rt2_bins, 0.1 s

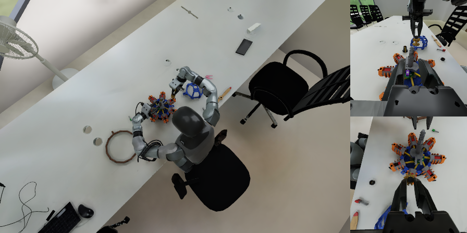R 308 -139 154, -9 63 -77, 99 11 -3, 13. L 320 7 154, 5 -96 -26, -100 -6 0, 26. Camera -76 196 1235, 23 -20 -95, -68 -74 -1

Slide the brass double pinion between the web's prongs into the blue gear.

0 133 137 123 121 125 135 255 128 128 128 128 128 128 171
